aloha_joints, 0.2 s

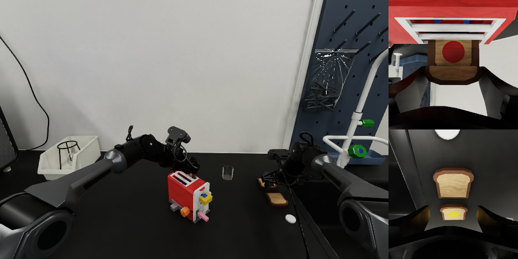R joints -3 137 -121 3 57 -8, 568 -336 60, 42 2 -91, -5 100 0, 78. L joints -23 132 -121 -27 37 34, 556 2 167, 60 -59 -54, 69 72 0, 67. Camera -1 -16 531, 92 0 -39, 0 -100 0
[-0.397, 2.312, -2.119, -0.478, 0.646, 0.590, 0.78, -0.057, 2.395, -2.116, 0.059, 1.000, -0.142, 0.92]

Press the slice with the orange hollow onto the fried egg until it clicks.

[-0.397, 2.309, -2.092, -0.499, 0.624, 0.614, 0.31, -0.057, 2.395, -2.116, 0.059, 1.000, -0.142, 0.92]
